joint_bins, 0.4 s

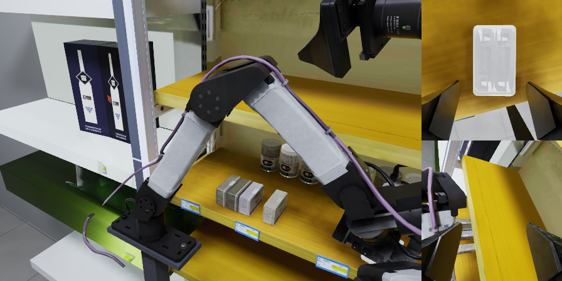R joints 39 38 77 -42 -33 -31, 101 -53 445, 32 95 -4, 83 -26 49, 83. L joints -78 120 78 -19 -42 -50, 189 -196 26, 73 -20 -65, -28 -96 -1, 86. Camera -388 -174 499, 76 49 -43, 54 -84 0

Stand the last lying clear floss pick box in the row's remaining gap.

128 128 128 128 128 128 245 130 131 130 129 129 128 122
